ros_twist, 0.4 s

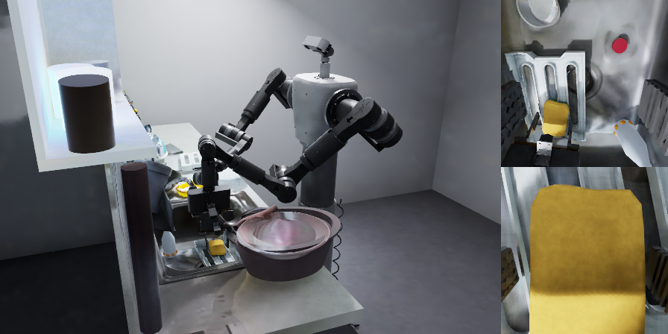R 532 140 26, 7 40 -91, 98 -17 0, 79. L 604 313 216, 1 0 -100, 100 2 1, 70. Camera 951 1675 948, -32 -88 -34, -94 35 0

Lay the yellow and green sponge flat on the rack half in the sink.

right_twist: {linear: {x: -0.005, y: 0.008, z: 0.060}, angular: {x: 0.00, y: 0.00, z: 0.00}}
right_gripper: {position: 0.078}
left_twist: {linear: {x: 0.000, y: 0.000, z: 0.000}, angular: {x: 0.00, y: 0.00, z: 0.00}}
left_gripper: {position: 0.070}
